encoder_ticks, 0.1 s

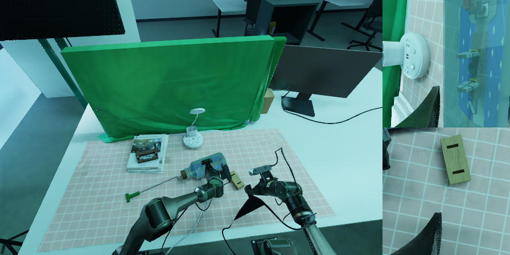R joints -3 59 -42 8 53 -18, 230 -282 160, 41 8 -91, 19 -98 0, 99. L joints -65 125 -95 55 54 -14, 364 -83 101, 72 -1 -69, -67 -24 -70, 99. Camera -42 31 916, 66 -4 -75, -8 -100 -2
2017,2715,1574,2140,2655,1844,99,1308,3465,968,2673,2661,1885,99

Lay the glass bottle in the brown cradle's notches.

2017,2715,1574,2140,2655,1844,100,1305,3480,941,2665,2673,1911,100
